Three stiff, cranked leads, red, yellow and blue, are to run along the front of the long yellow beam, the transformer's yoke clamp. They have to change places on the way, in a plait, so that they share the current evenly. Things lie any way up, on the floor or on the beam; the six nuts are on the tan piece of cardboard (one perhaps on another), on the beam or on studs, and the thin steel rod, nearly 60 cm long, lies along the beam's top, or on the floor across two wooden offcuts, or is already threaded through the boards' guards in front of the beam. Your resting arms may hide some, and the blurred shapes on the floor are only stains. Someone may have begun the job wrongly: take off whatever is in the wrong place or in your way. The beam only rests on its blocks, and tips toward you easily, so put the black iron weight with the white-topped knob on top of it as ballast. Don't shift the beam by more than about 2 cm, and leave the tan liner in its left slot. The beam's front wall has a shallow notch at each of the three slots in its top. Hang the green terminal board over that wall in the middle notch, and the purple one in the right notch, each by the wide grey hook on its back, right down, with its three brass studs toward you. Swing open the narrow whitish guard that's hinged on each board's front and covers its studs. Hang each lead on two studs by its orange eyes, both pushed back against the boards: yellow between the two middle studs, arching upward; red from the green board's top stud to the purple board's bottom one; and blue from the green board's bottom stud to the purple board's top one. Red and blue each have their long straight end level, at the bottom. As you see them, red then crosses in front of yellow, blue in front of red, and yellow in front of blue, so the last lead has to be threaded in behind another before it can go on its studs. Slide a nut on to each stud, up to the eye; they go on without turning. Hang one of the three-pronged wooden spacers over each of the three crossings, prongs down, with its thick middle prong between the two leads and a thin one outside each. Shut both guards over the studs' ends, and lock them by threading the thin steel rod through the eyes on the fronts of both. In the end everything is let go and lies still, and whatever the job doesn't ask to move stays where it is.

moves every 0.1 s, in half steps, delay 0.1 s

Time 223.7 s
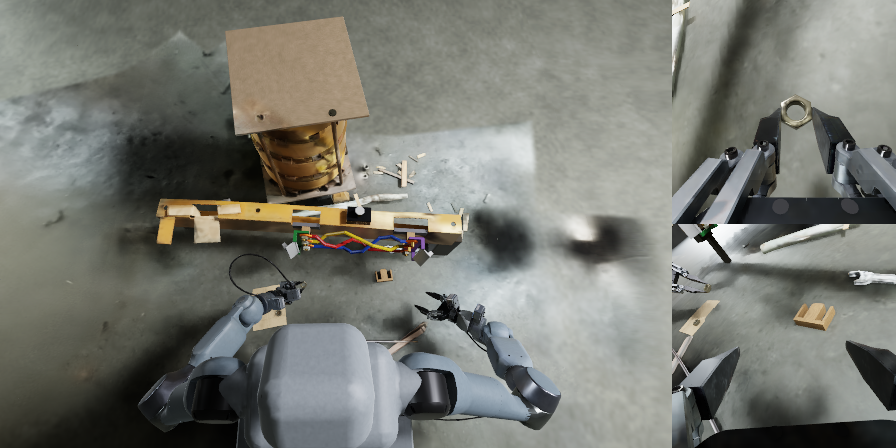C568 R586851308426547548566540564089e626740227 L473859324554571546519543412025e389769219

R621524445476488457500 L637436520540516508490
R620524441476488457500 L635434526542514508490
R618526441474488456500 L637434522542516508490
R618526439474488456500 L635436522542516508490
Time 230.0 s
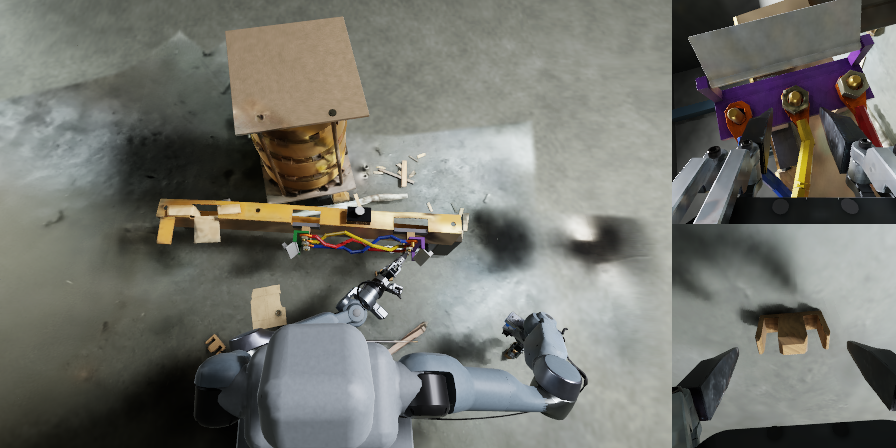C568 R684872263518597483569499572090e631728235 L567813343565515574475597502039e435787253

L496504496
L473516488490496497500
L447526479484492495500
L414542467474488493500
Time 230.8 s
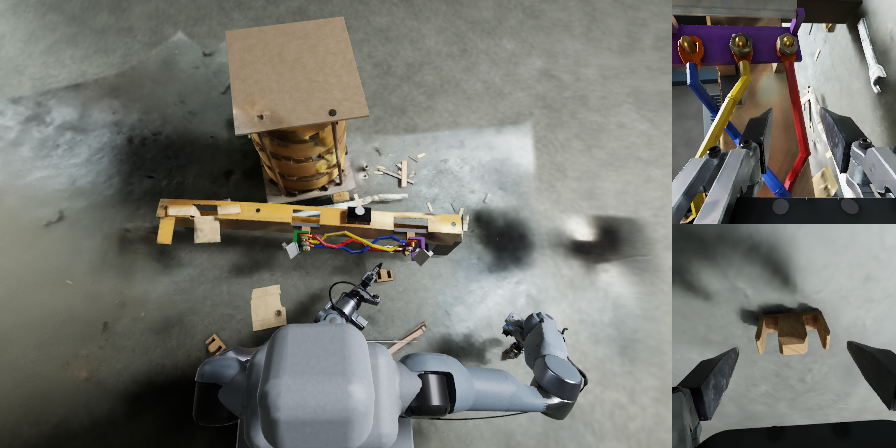C568 R684872263518597483569499572090e631728235 L542824333559530575486595473039e418786237

L378548453461484484500e435470410
L378548453461482486500e439464412
L376552455459480486500
L378550455461482484500
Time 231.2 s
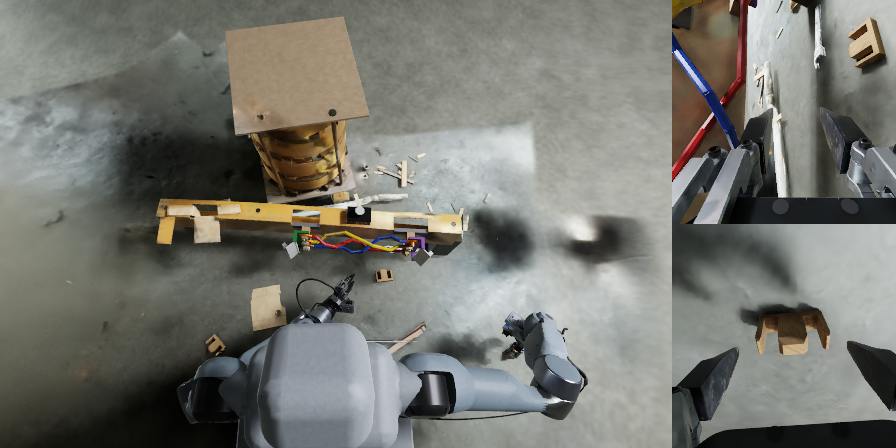C568 R684872263518597483569499572090e631728235 L517835324554545571502584445039e404779221

L376550455461482486500
L376552455459482486500
L376552455459482486500
L372554457461482488500
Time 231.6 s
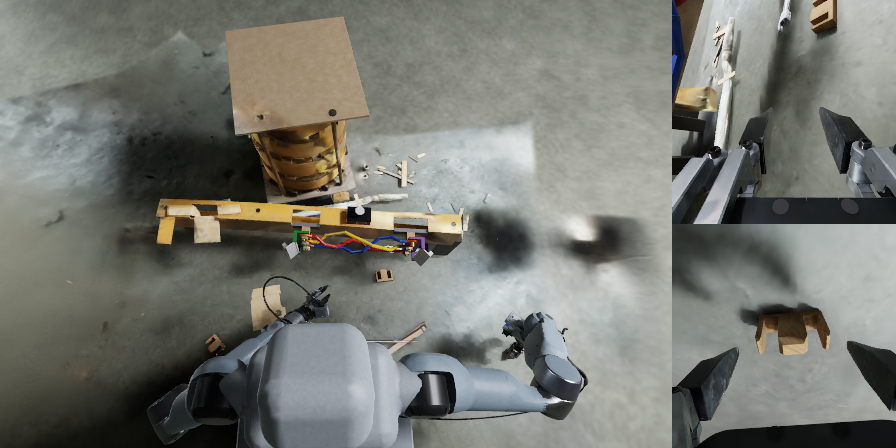C568 R684872263518597483569499572090e631728235 L493846314552559562520562424039e391769212

L374554457461484488500
L374556455461484486500
L370558457463482488500
L368560454463484490500
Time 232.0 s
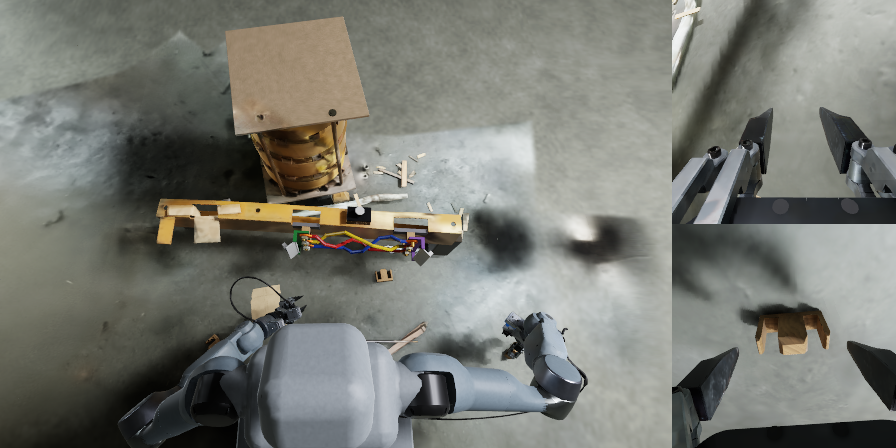C568 R684872263518597483569499572090e631728235 L469856305553569549536534413039e381758208

L370560453463484490500
L378556459468486492500
L392550462472488492500
L417538471478490495500
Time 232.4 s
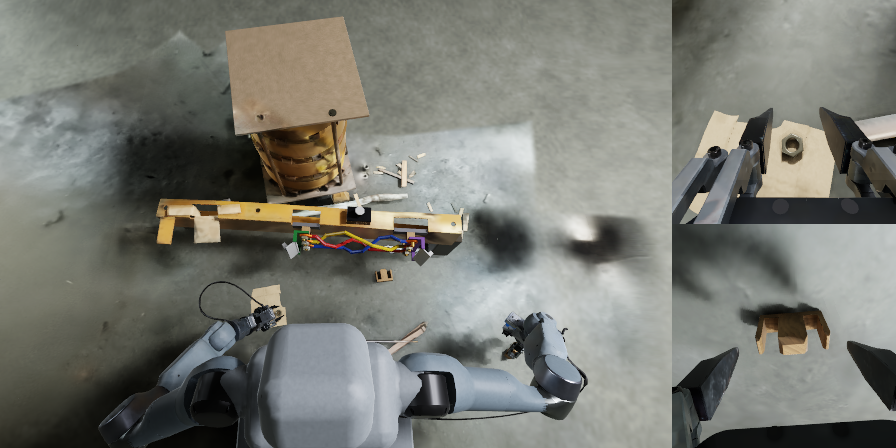C568 R684872263518597483569499572090e631728235 L446867296556575536547508412039e375750208

L435530480484492497500
L469516490492496498500
L484506499
hold
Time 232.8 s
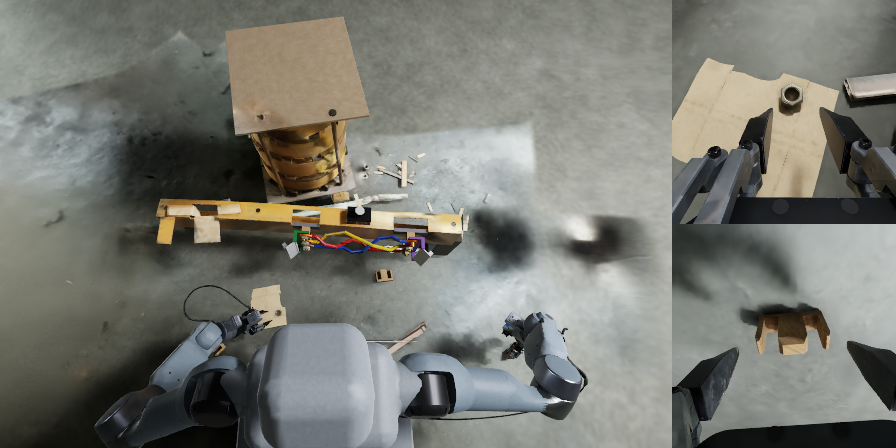C568 R684872263518597483569499572090e631728235 L436872292556577532550499414039e374750209

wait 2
R506524496500496500500 L510520509500498502500
R512550495498492498500 L521542515500494502500
R510550495 L527544514
R510536499 L521538511
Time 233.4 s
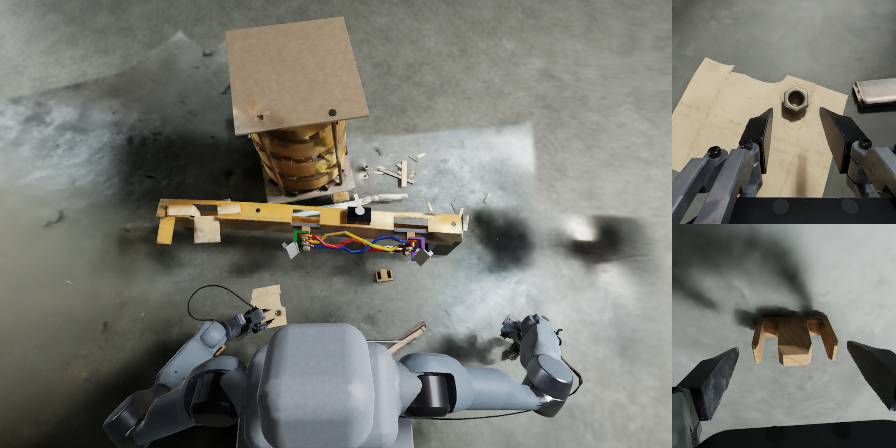C568 R684878262519597483567500575090e629734235 L438876294555577533552499415039e377754209

R518528497 L517532515
R512532495 L521532513
R508518496 L514520505
R506502500502502500469 L506508500500500500472
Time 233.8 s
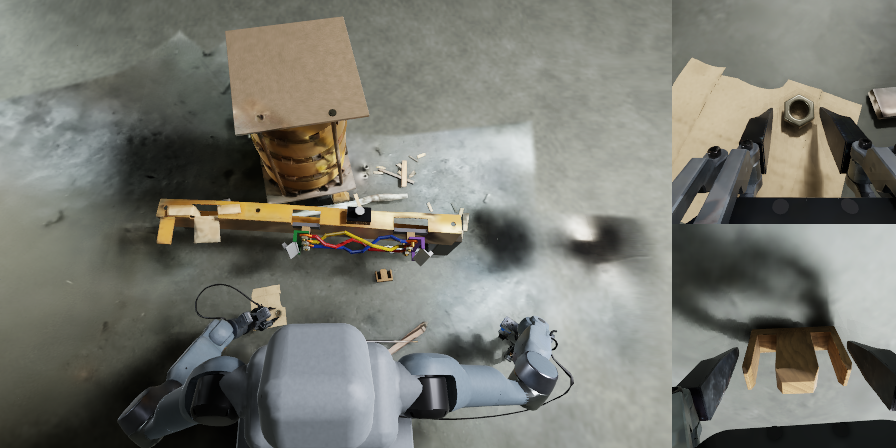C568 R686885261520597483567500575090e625742238 L442882297555577533553500415039e381760211

R508496502502502500469 L500504498500500500472
R506496502500500498478 L502502498500500500481
R506496502500500498488 L502502500500500500487
R504498504500500500488 L502502500500500500487
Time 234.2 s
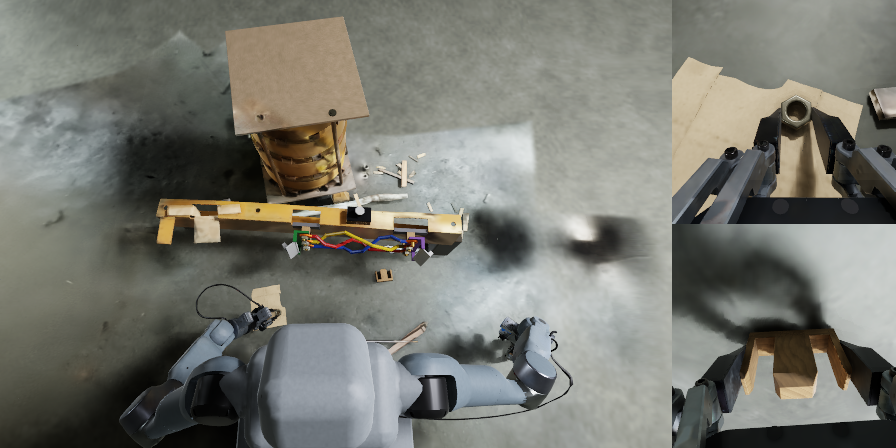C568 R686885261520597483567500574072e625743238 L442883297555577533553500415025e381760211

R506498500500500500488 L502502500500500500487
hold
hold
hold
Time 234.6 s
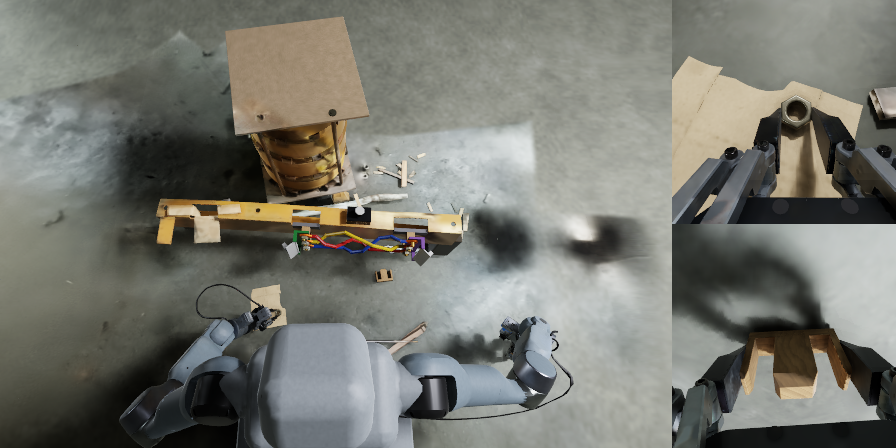C568 R687885261520597483567499574072e625742238 L442883297555577533553500415025e381760211

hold
R500486500 L502486500
R500470500 L502470500
R502460500 L500460500
R500460500 L498460500
R496478500 L500476498
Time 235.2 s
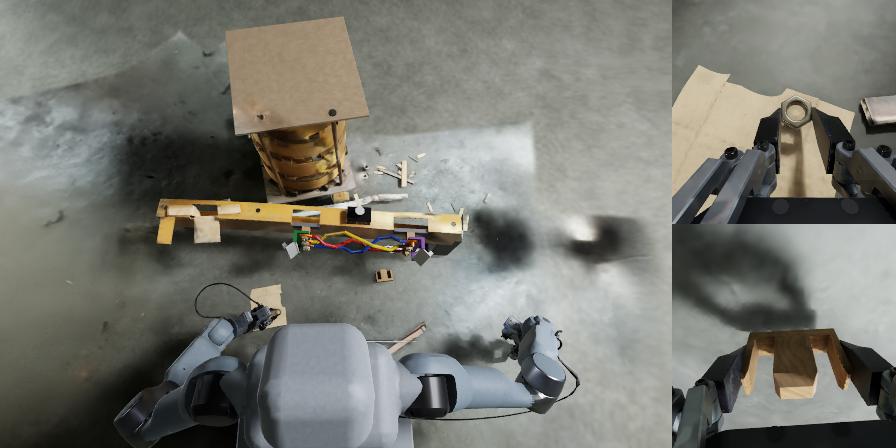C568 R687879261520597483567499574072e628737236 L443877297555577533553499415025e379758210

R500494500 L498492498
hold
hold
hold
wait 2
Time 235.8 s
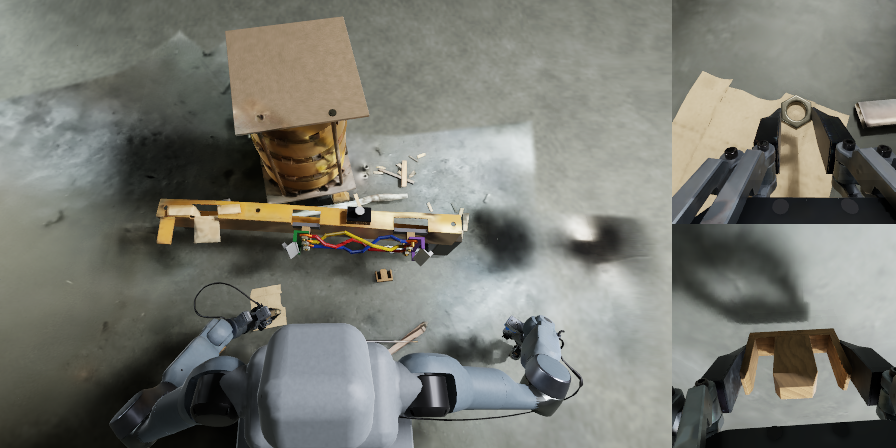C568 R687878261520597483567500574072e629735235 L443876297555577533553500415025e378756210

hold
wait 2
L522486509506502502490
L545474517512506505490
L581454523522512507490
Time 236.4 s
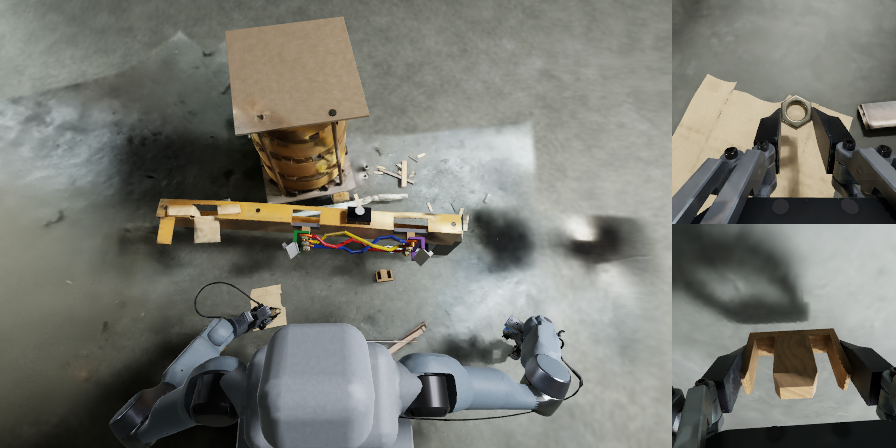C568 R687878261520597483567500574072e629735235 L444874298553577535552503415025e378756209

L603444528528514510490
L620434531532516508490
L622430535533516510490
L620428537533516510490
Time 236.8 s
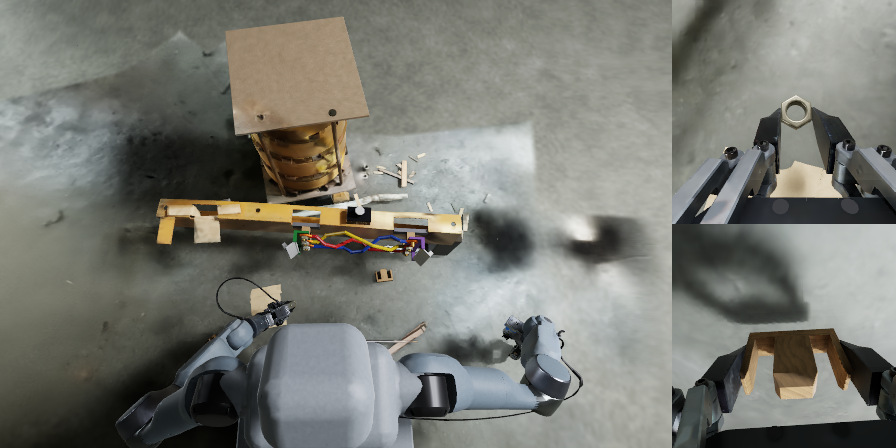C568 R687878261520597483567500574072e629735235 L462864305550574546542526413025e381759208

L622426539535516510490
L620428539537516512490
L622428537535518510490
L620430537535518512490
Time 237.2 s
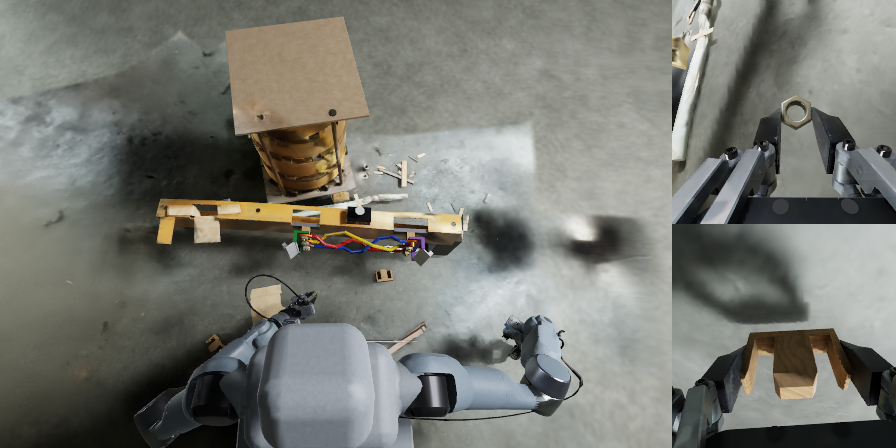C568 R687878261520597483567500574072e629735235 L485850312549565558527552419025e389766210

L618430539537518512490
L620430537537518512490
L616432537537518512490
L616432537537518512490
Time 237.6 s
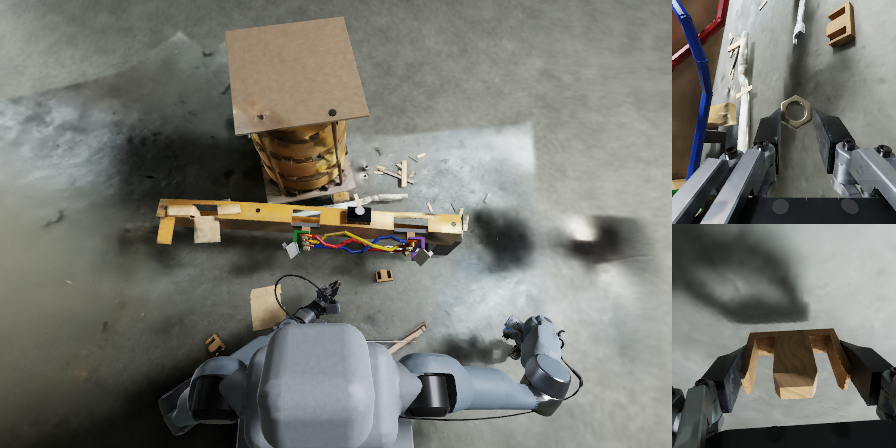C568 R687878261520597483567500574072e629735235 L508836320551553568511574434025e398776218

L614436537537518514490e570542542
L616436537535518514490e576540540
L614438535533516514490
L612436536535516514490
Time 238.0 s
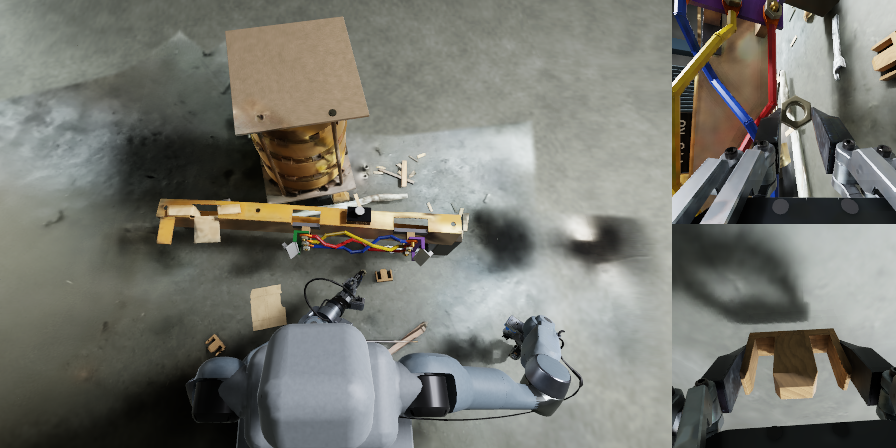C568 R687878261520597483567500574072e629735235 L531822328555539574495590456025e411783227

L612436536535518514490
Re500498498 L567464522520510507490e537510550
L567464524520510507490e541508546
L590452531529512514490
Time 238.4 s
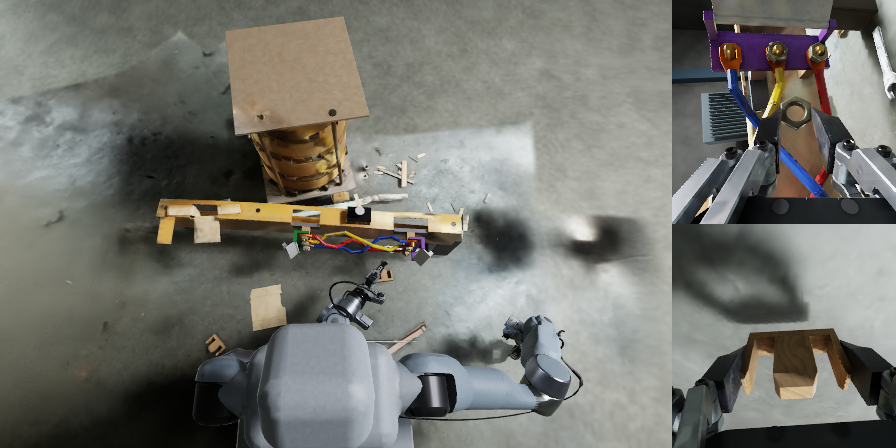C568 R687878261520597483567499574072e629735235 L549812334559529575484596476025e423787239

L600438534529514512490
L586452529526512509490
L563468522520508507490
L549474515514506505490
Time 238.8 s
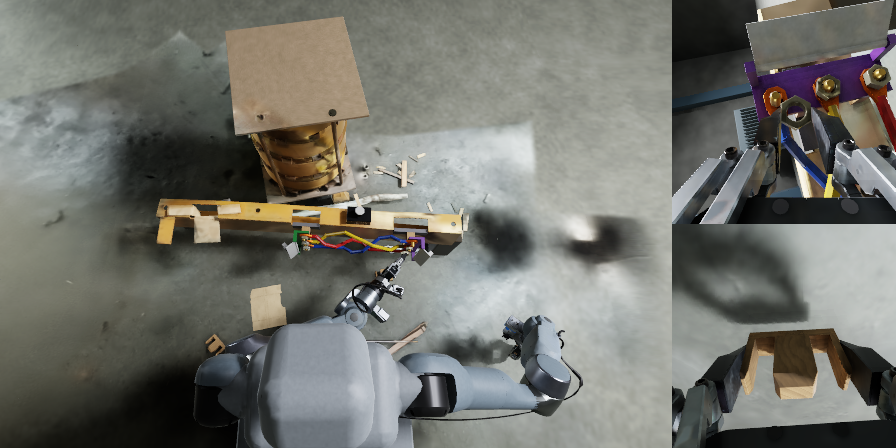C568 R687878261520597483567499574072e629735235 L566801340564519575476597496025e433788250

L526486507506504504490
L510494503
L504498500
L504496500
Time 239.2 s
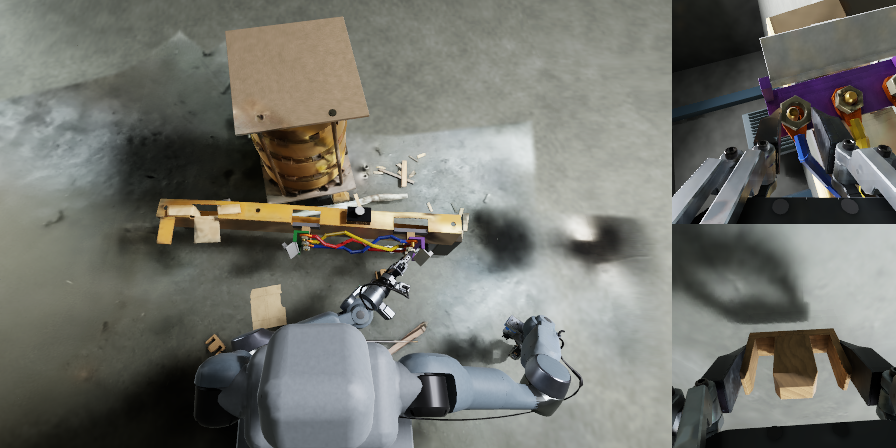C568 R687878261520597483567499574072e629735235 L570799341565517574474597500025e437787254

L504496500
L504496500
hold
hold
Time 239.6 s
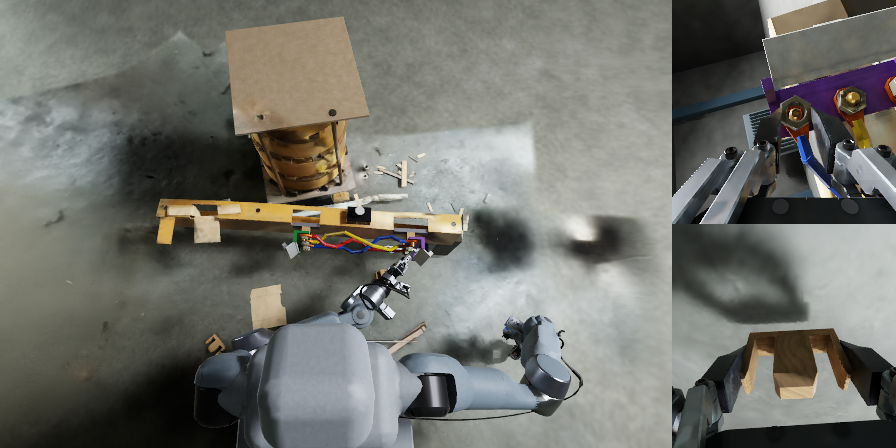C568 R687878261520597483567499574072e629735235 L571799341565517574474597501025e437787254

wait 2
L504502506
L507504512
L503502520
L499500524
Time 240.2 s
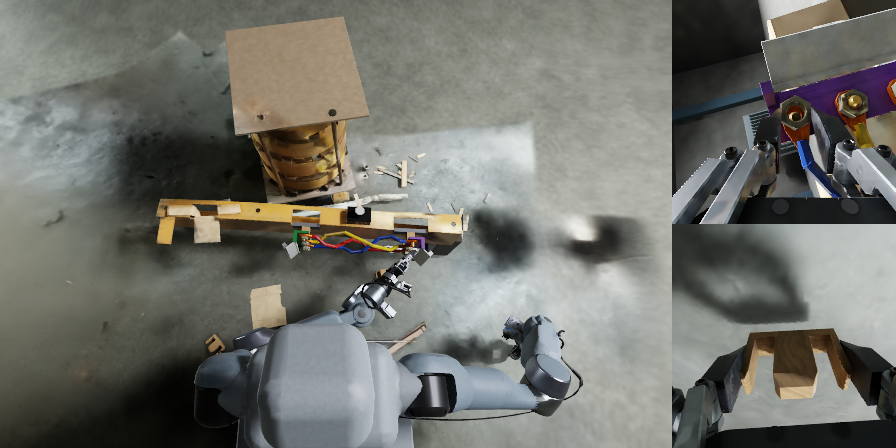C568 R687878261520597483567499574072e629735235 L572799343565517574474596501025e438787255

L497498518
L499498514
L501500514e497494522
L499500518e497494524
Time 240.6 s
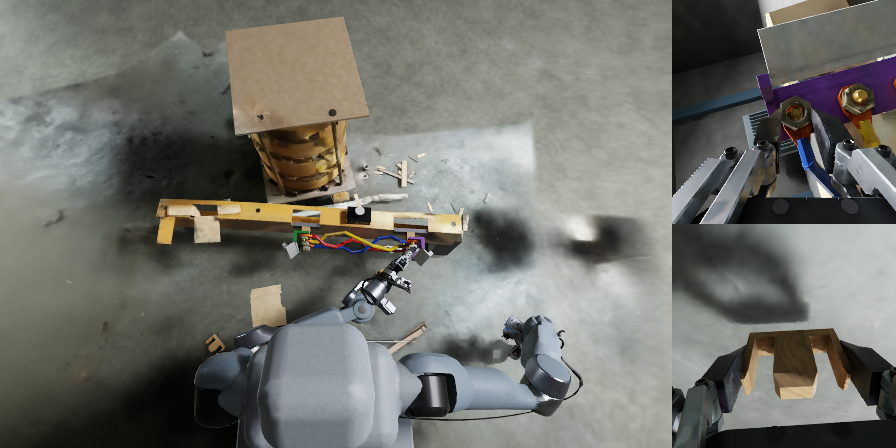C568 R687878261520597483567499574072e629735235 L572799346565517574474596500025e439787257

L499500516
L499500514
L499500510
L500500508
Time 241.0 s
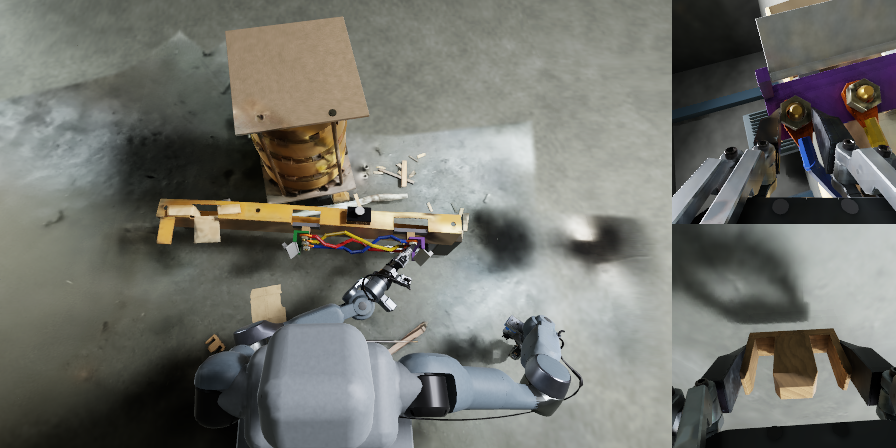C568 R687878261520597483567499574072e629735235 L572799348565517574474596501025e438786260

L500500508
L498500508
L498500508
L500500508
L500500508
L498500508
L498500508
L500500508
L500500508
L498500508
L498500508
L500500506500500500516
L500500504500500500516
L498500502500500500512
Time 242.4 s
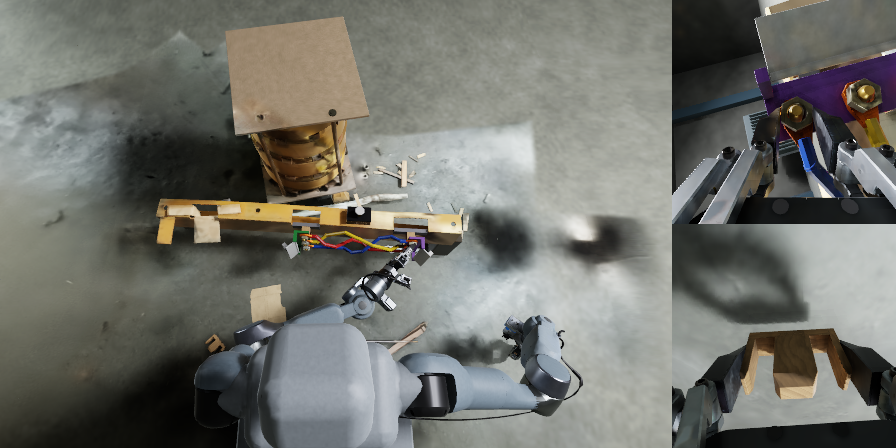C568 R687878261520597483567499574072e629735235 L572799348565517574474596501032e439786260

hold
hold
hold
L490498493
L485496485
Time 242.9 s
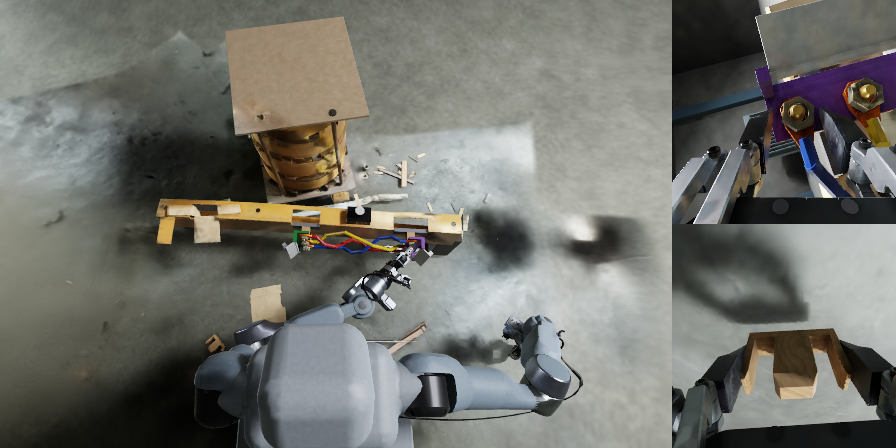C568 R687878261520597483567499574072e629735235 L572799348565517574474596501039e438786260

L476498473
L470496464
L478498473
L489498483
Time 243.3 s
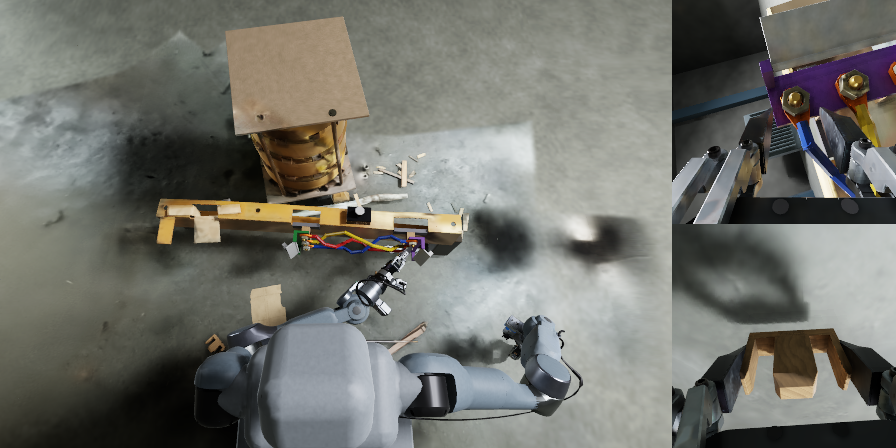C568 R687878261520597483567499574072e629735235 L567798344565517574473596501039e433786257

L494500492
L494502496
R476488507504500506490 L490488491498506500500
R449476513507500512490 L487474485496514500500
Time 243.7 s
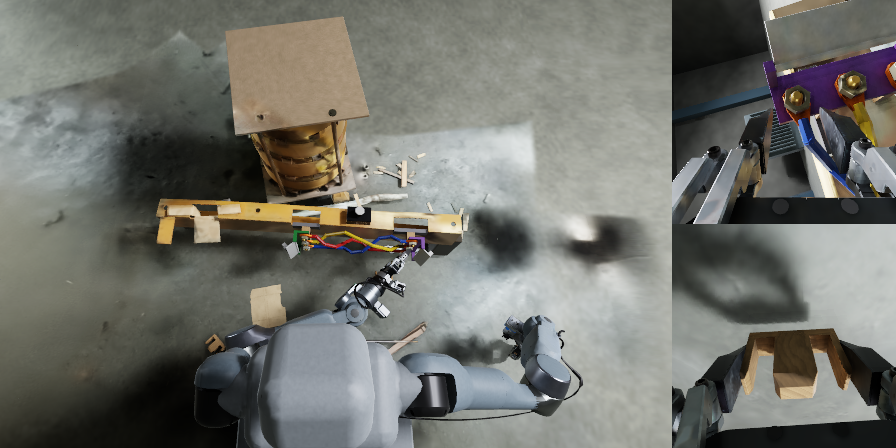C568 R685877261518597483567500574072e629733235 L566797341566517573474596501039e431786257

R420458526511496523490 L477458483496518500500
R398450530512494529490 L471448478496520500500
R386444532512494531490 L448438459490534501500
R378444529512494535490 L425430442486546501500e372442535
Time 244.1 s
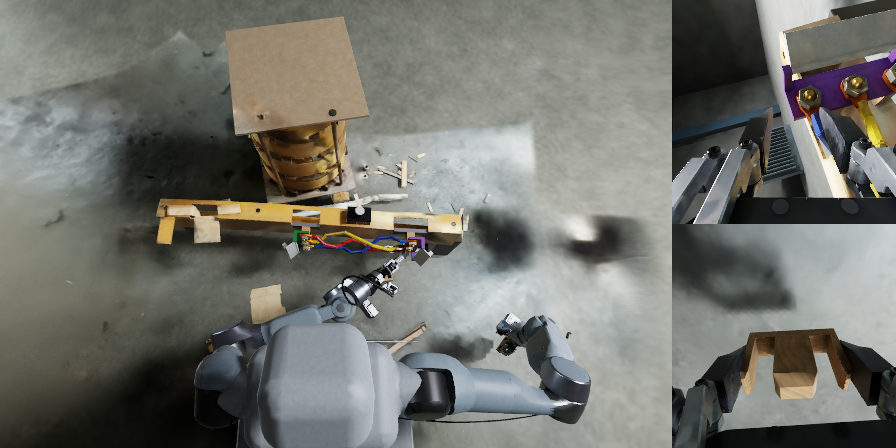C568 R668869268502600492566504575072e633719234 L562791335577522560473596499039e419782259

R378444529514494537490 L399440440484546503500
R380442527514496535490 L392462432480546505500
R382442523514496535490 L390498434480542503500
R378444523514494537490 L391526438480540503500
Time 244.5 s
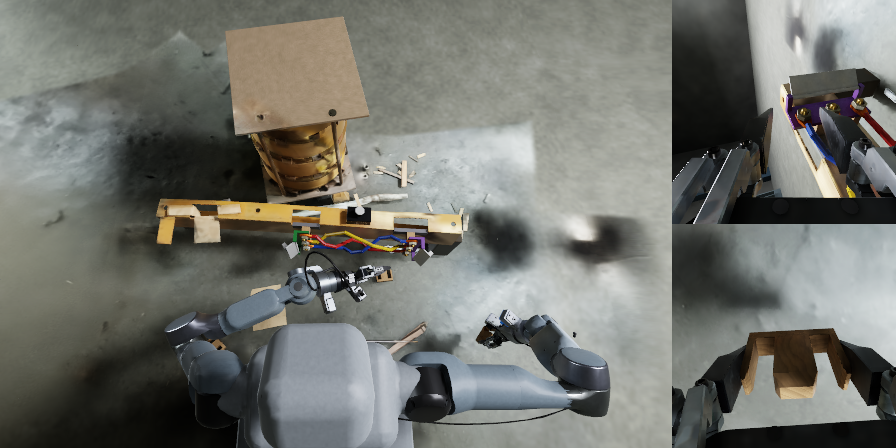C568 R643857276475597504562512577072e635704239 L543783320592530525470595494039e393768263

R380446523514494539490 L409554449480532503500
R380444527516496539490 L424562466484522501500
R384444529516496537490 L447558475486516499500
R382442529516496539490 L461550482488510499500
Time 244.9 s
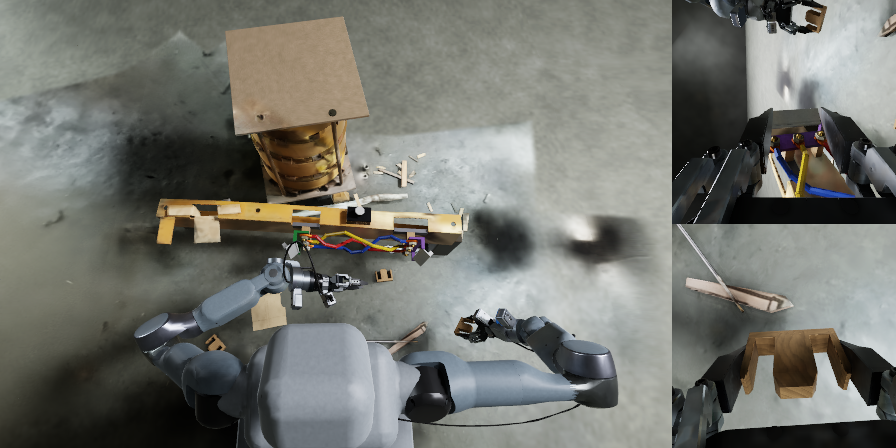C568 R617845282449585514555519581072e635698243 L526792309595532499469594489039e380758260

R380440533518496539490 L480530491494504500500
R380442535518496539490 L492516498e489480515
R378440535518498541490 Le489476523
R380440539518498541490 L496504502
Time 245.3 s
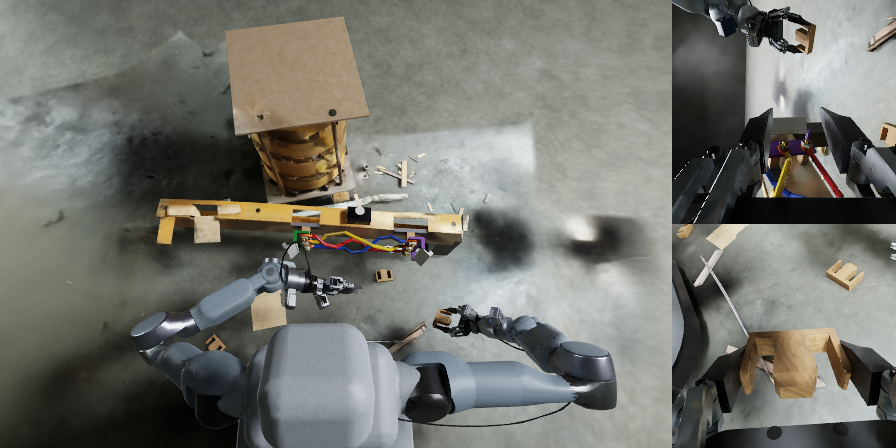C568 R593832289427565522546524585072e635700242 L523797307595531495469594487039e378756261

R380440539518496539490
R379438541518498537490
R379436541518498537490 Le493482518
R380436539518498539490e487584451 Le493478520
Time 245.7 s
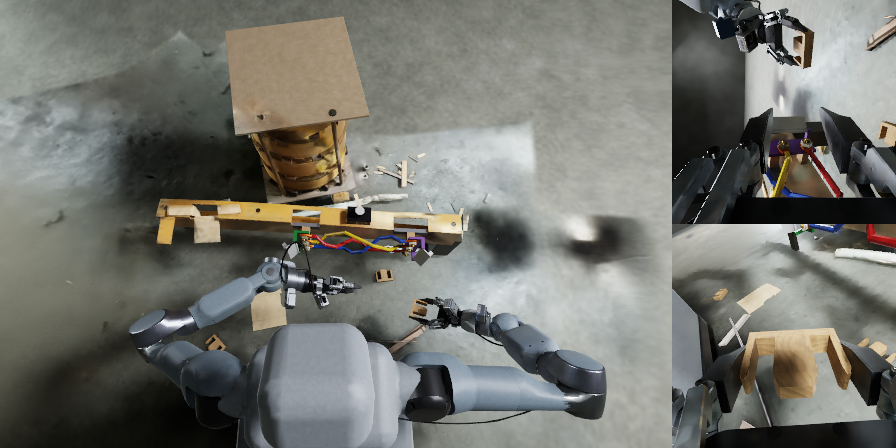C568 R568820296412540526537525589072e634710236 L522797307595531495469594487039e377754262

R379434543518498537490e479598447
R384436539518498535490
R396440536516498531490
R408448533513498527490 Le495482518
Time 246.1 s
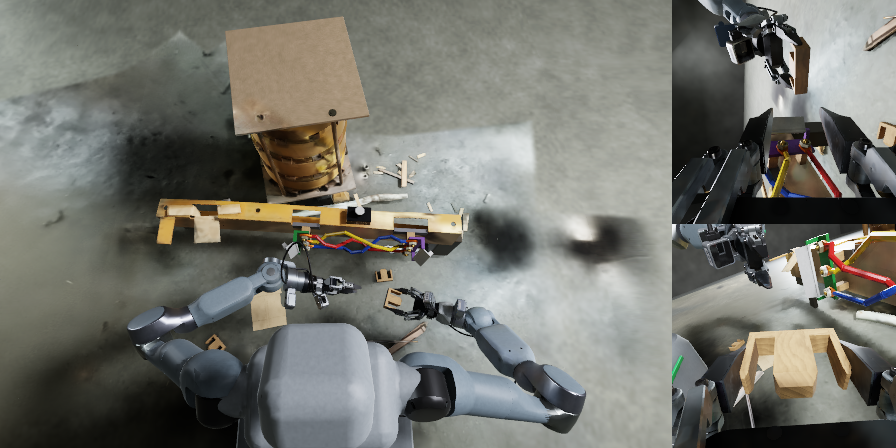C568 R544808303405512527530523593072e630728227 L522797307595531495468594487039e377752264

R431462524509498521490e465574476 Le495480520
R447470517507498514490e465564474
R477482513506502508490
R494492506
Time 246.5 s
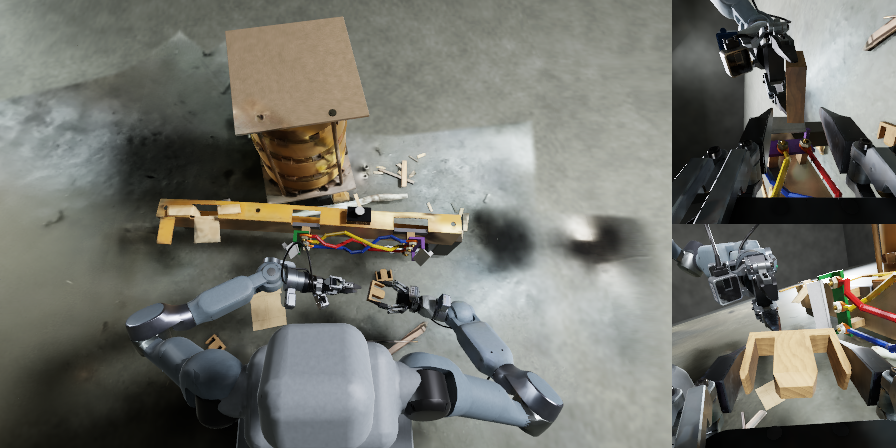C568 R531801307404498526526521594072e624742223 L522797307595531495468594487039e376750266

hold
hold
hold
hold
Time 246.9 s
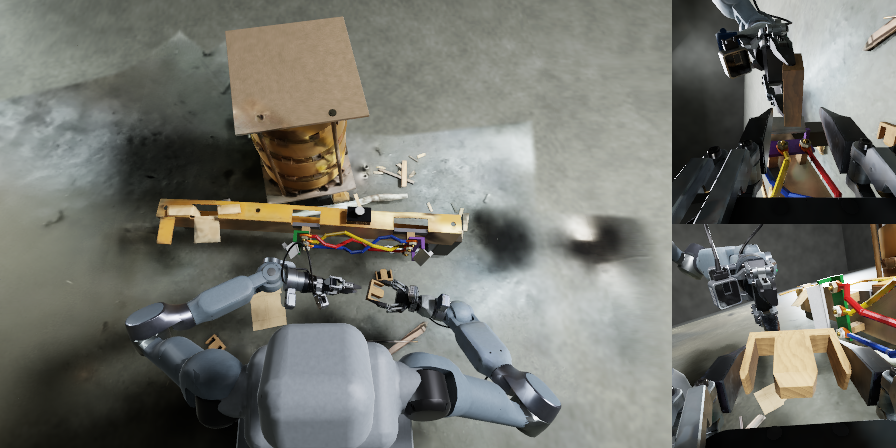C568 R531800307404497527526520594072e624743223 L522797307595531495468594487039e376750267

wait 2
L522506501500500502500
L538510502
L542508498500502502500
L532510500
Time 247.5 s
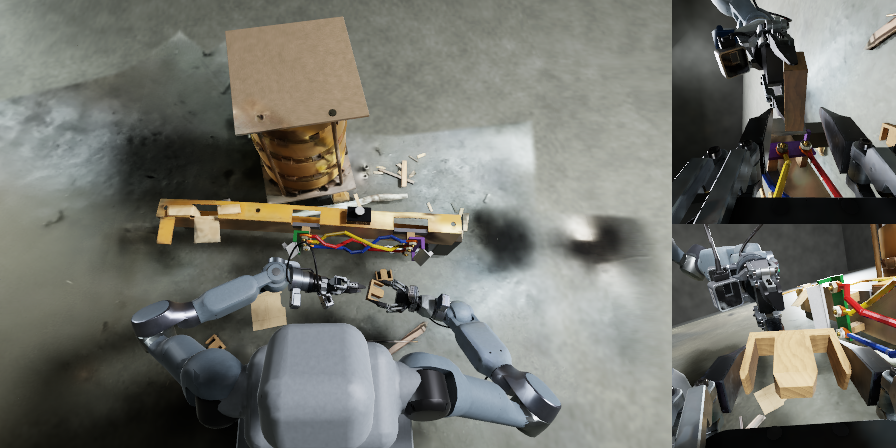C568 R531800307404497527526520594072e624743223 L527798307594532495467594487039e379752269

L520504499
L516504497e509498521
L518506499e511496523
L520504497
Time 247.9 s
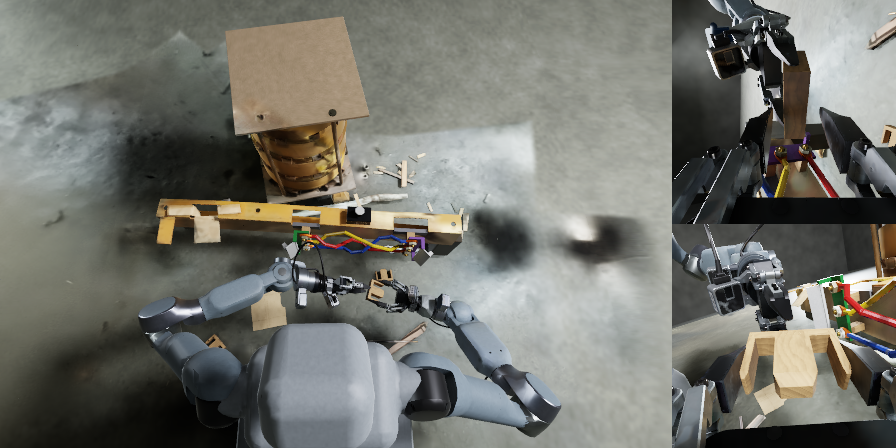C568 R531800307404497527526520594072e624743223 L531800308594533495466593487039e382753272

L516504497
L516504497
L516506497
L514504497
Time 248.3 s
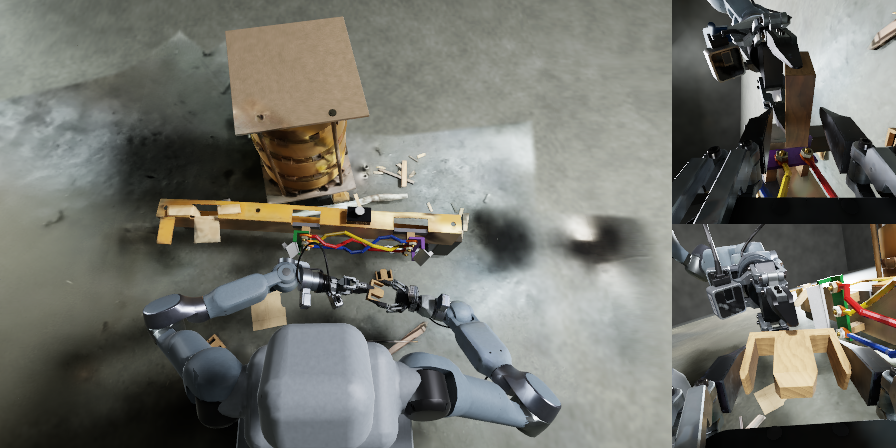C568 R531800307404497527526520594072e624743223 L534800308594533495467593487039e383754274

L506504496500502502469
L502502496500502502469
L502500498500500500478
L504500498500500500489
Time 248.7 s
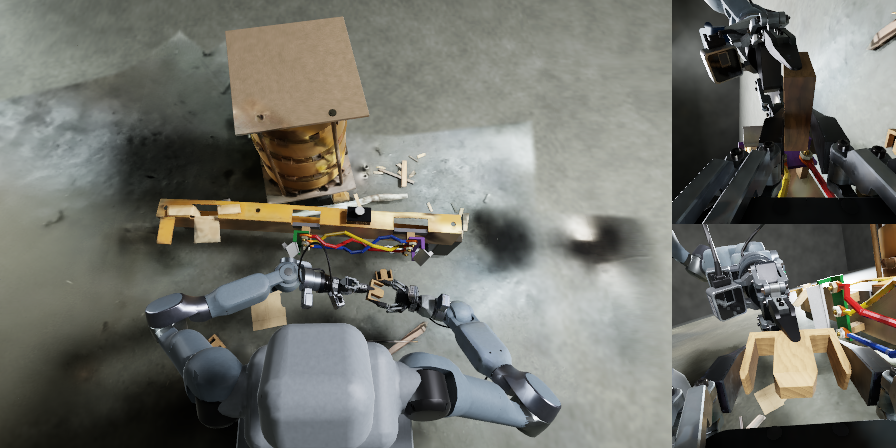C568 R530800307404497527526521594072e624743223 L535801308594534495466593487020e384755274

L504500498500500500489
L502500498500500500489
hold
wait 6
R500498500500500500516
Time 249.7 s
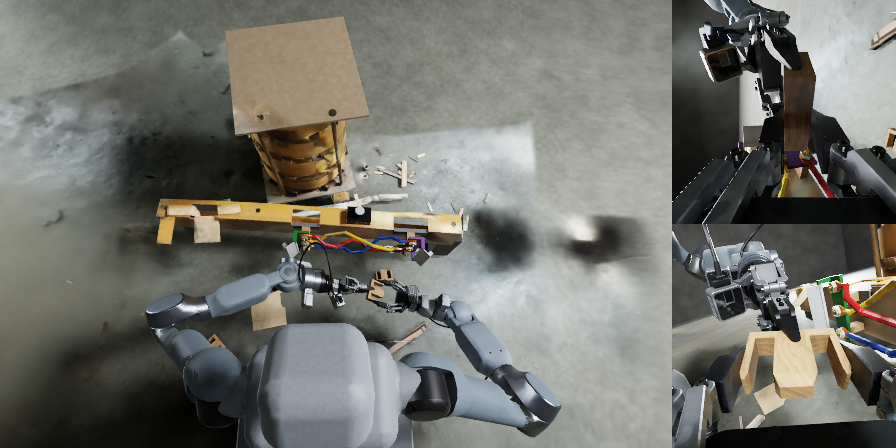C568 R531800307404497527526521594072e624743223 L535801308594534495466593487020e385755274

R500498502500500500516
R500500502500500500512
R502502502
hold
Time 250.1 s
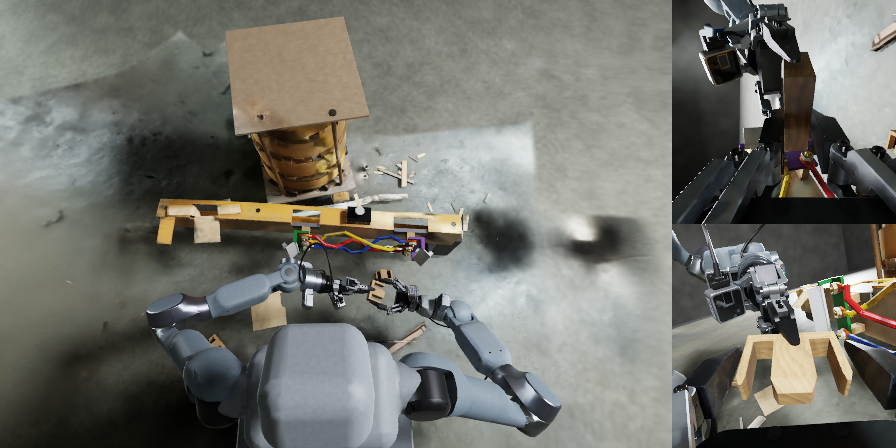C568 R530800307404497527526520594086e624743223 L535801307594534494466593487020e385755274

hold
R516502497
R531502492
R551504487e499494480
R561504481e497494476
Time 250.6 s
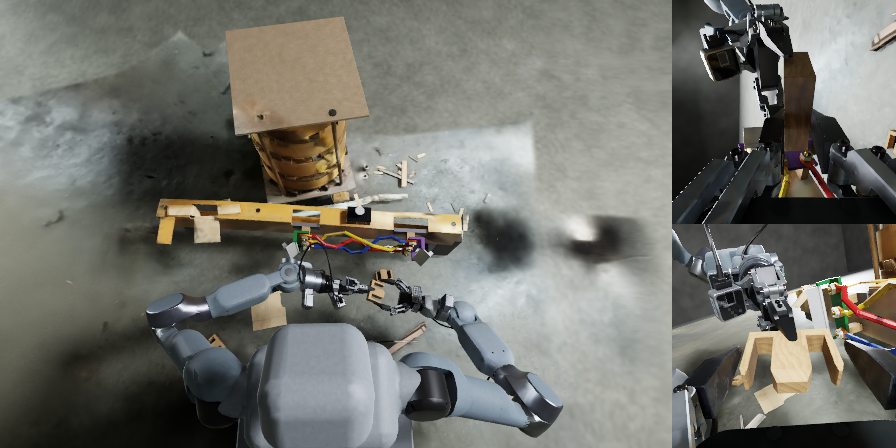C568 R534800306404497526525520595086e624742223 L535801307594534495466593487020e385755275

R549504491 Le497490510
R528506494 Le497490512
R518516499507496490500 L477492513506502508490
R518528503513492481500 L457482524509502517490
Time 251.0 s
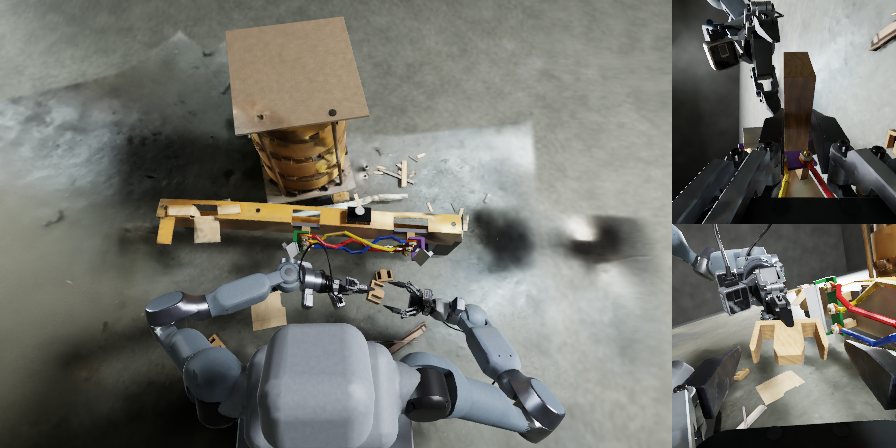C568 R542801304404498526525519595086e624741220 L534801307593535494465593487020e384753276

R519540513524488469500 L437462549514502529490
R521550517530486462500e496514508 L426448562518504539490
R521550519534484460500e492518506 L427438584524502543490
R519548523536482462500 L433440592523500547490
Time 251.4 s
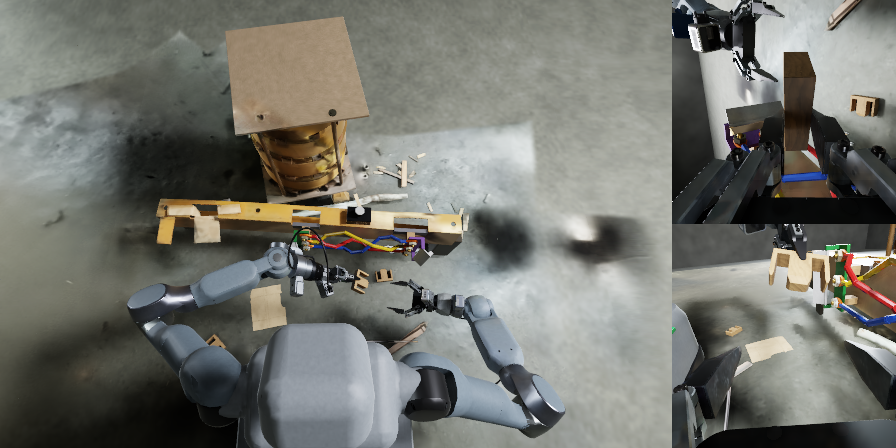C568 R546812305403518518517497598086e624741223 L520796317582558497442582496020e379741281

R513544521534480462500 L443448593521498549490
R509542521534480462500 L455452594521498549490
R507540516536478460500e487520489 L463466586519498549490
R507538516536478460500e481526483 L465478584519496551490
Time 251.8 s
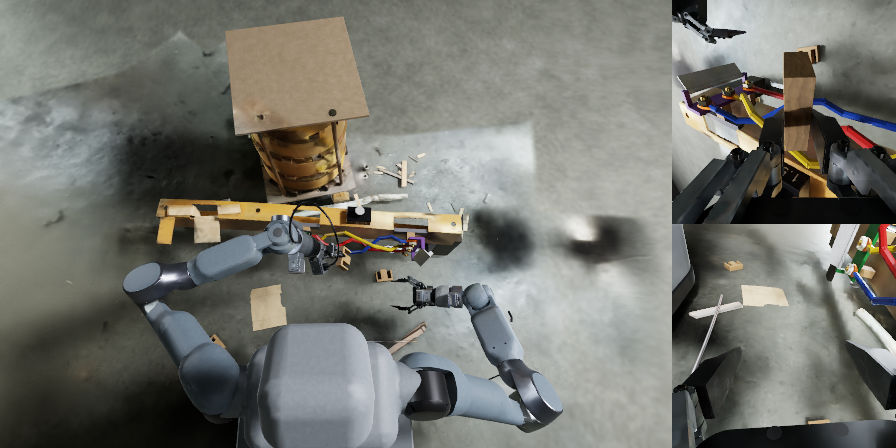C568 R550824308411543511497470595086e624743224 L507788336555583508416555505020e384728294

R501534518536480464500 L470494574517494551490
R501536514534478464500 L474502567515494549490
R497536512534478464500 L477514553513494545490
R497536514534478464500 L482518543512494541490e575438552
